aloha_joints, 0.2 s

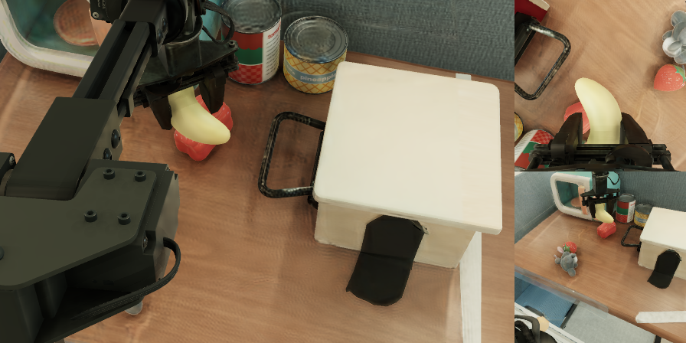R joints 11 19 -2 4 71 -32, 358 75 104, -1 0 -100, -68 74 1, 39. Camera 16 -90 579, 52 15 -84, 28 -96 0
[0.189, 0.326, -0.031, 0.074, 1.244, -0.562, 0.70]

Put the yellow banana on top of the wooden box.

[0.014, 0.308, -0.078, 0.084, 1.298, -0.724, 0.30]
